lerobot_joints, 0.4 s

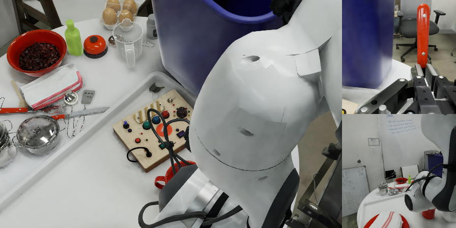R joints 38 49 -7 -124 -51 101 -8, 363 -23 153, -6 -98 -21, -100 6 0, 12. Camera 258 466 914, 30 -48 -82, -85 -53 0
{"j1.pos": 38.2, "j2.pos": 49.3, "j3.pos": -6.8, "j4.pos": -123.7, "j5.pos": -50.7, "j6.pos": 101.3, "j7.pos": -8.5, "grip.pos": 13}

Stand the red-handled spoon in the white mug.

{"j1.pos": 37.8, "j2.pos": 54.3, "j3.pos": -6.1, "j4.pos": -119.1, "j5.pos": -49.0, "j6.pos": 101.3, "j7.pos": -8.1, "grip.pos": 0}
